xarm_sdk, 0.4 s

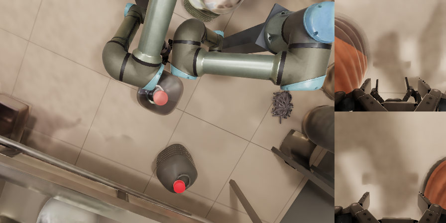R -232 -55 85, -8 23 -97, -100 -3 7, 87. L -226 26 175, -3 -44 -90, 100 -1 -3, 87. Camera -314 85 1531, -18 -14 -97, 43 -90 5
right.set_servo_cartesian([-232.2, -54.9, 84.7, 175.6, 13.6, -89.5])
right.set_gripper_position(848)
left.set_servo_cartesian([-226.3, 26.4, 175.2, -178.2, 26.0, 90.1])
left.set_gripper_position(844)

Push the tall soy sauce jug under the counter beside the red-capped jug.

right.set_servo_cartesian([-250.0, -53.2, 88.1, 175.6, 13.6, -90.0])
right.set_gripper_position(850)
left.set_servo_cartesian([-245.5, 26.8, 177.0, -177.5, 26.5, 90.3])
left.set_gripper_position(845)
